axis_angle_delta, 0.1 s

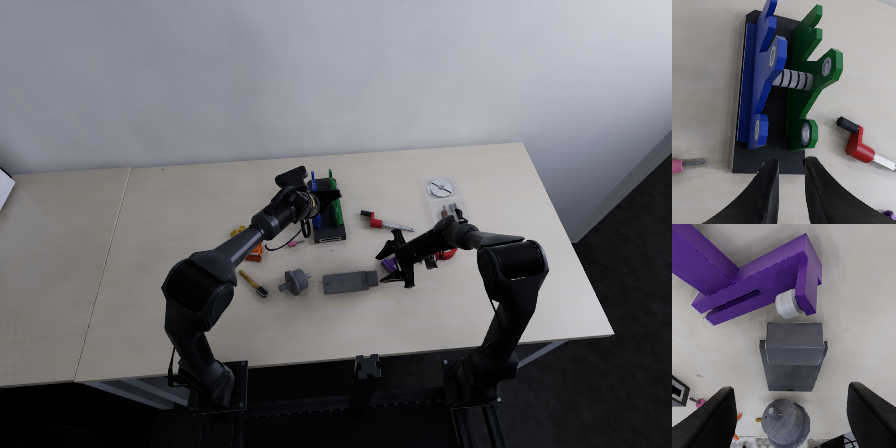R 283 -111 66, -4 65 -76, -99 -11 -4, 61. L 409 68 191, 56 -18 -81, 17 -93 33, 15. Camera -173 20 1005, 54 0 -84, -2 -100 -1

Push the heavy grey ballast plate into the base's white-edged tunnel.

right position: -0.5 1.3 -2.1; rotation: -0.21 0.85 -0.49 2.9; gripper: 6.2
left position: 0.1 0.0 -0.1; gripper: 1.4
